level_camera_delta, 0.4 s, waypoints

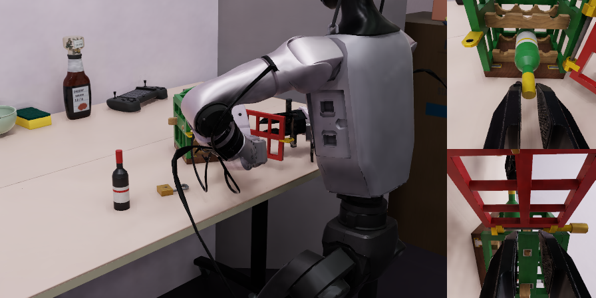R 91 388 1283, -90 2 -43, -1 -100 -2, 19. L 2 412 1205, -28 27 92, 96 -1 29, 12. Camera 466, 0 32 95, 100 0 0

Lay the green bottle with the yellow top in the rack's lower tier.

R500500500500500500499 L485498545493500499488
